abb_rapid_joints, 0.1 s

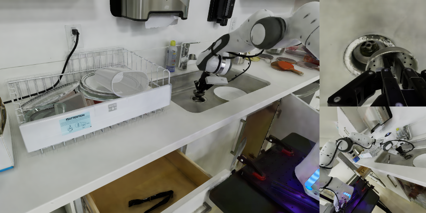R joints -16 66 -6 -72 22 153 -15, 746 -263 -83, 28 1 -96, 35 93 12, 15. Camera -29 705 499, 66 -55 -50, -61 -79 7
MoveAbsJ [-16.0,66.1,-5.6,-72.1,22.1,152.8,-15.4], vmax, fine, tool0;
g_MoveTo 15.1;

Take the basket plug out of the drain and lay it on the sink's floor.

MoveAbsJ [-20.5,59.6,0.1,-79.8,25.6,144.7,-19.1], vmax, fine, tool0;
g_MoveTo 0.0;
